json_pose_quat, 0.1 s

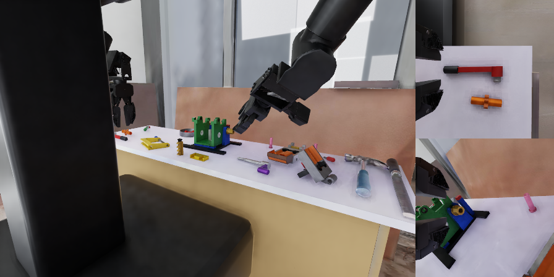R 294 -132 104, 50 69 -52, -69 -4 -72, 33. L 150 322 72, 0 4 -100, 100 -1 0, 32. Camera -368 -459 231, 80 55 -25, 57 -82 0
{"right": {"position": [0.294, -0.132, 0.104], "rotation": [0.490, -0.721, 0.491, -0.013], "gripper": 0.033}, "left": {"position": [0.150, 0.322, 0.072], "rotation": [0.014, -0.709, -0.705, -0.014], "gripper": 0.032}}

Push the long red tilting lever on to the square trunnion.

{"right": {"rotation": [0.490, -0.721, 0.490, -0.012], "gripper": 0.034}, "left": {"position": [0.149, 0.322, 0.070], "rotation": [0.014, -0.707, -0.707, -0.012], "gripper": 0.033}}
